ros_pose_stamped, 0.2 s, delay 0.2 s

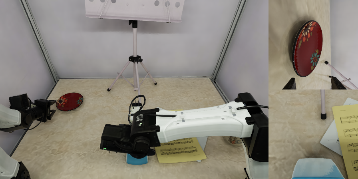R 172 1 174, 75 1 -66, 2 -100 0, 77. L 395 440 81, 85 -22 -48, 45 -16 88, 47. Camera -181 6 666, 77 1 -64, 0 -100 -1
right_pose: {position: {x: 0.1722, y: 0.0012, z: 0.1740}, orientation: {x: -0.911, y: -0.009, z: -0.412, w: 0.004}}
right_gripper: {position: 0.0767}
left_pose: {position: {x: 0.3954, y: 0.4396, z: 0.0812}, orientation: {x: 0.691, y: 0.511, z: 0.321, w: 0.398}}
left_gripper: {position: 0.0468}

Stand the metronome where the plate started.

right_pose: {position: {x: 0.1757, y: -0.0003, z: 0.1671}, orientation: {x: -0.907, y: -0.006, z: -0.420, w: -0.011}}
right_gripper: {position: 0.0777}
left_pose: {position: {x: 0.3779, y: 0.4394, z: 0.0744}, orientation: {x: 0.696, y: 0.538, z: 0.287, w: 0.380}}
left_gripper: {position: 0.0472}
